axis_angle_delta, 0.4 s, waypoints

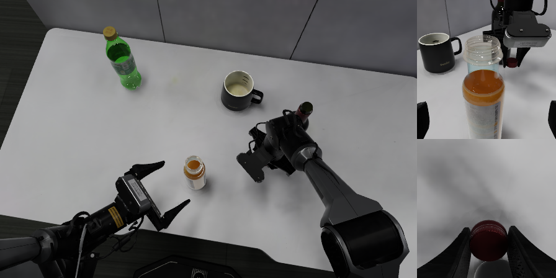R 350 -134 53, 0 -1 -100, 67 75 -1, 30. L 223 84 153, 67 -67 -31, -71 -71 -1, 99. Camera 99 -23 864, 33 6 -94, 17 -98 0

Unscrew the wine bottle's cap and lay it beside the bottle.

right position: 0.3 0.1 -3.3; rotation: 0.52 -0.39 -0.76 0.3; gripper: 0.0
left position: -0.3 0.7 -3.0; rotation: 0.65 0.75 0.13 5.8; gripper: 9.9
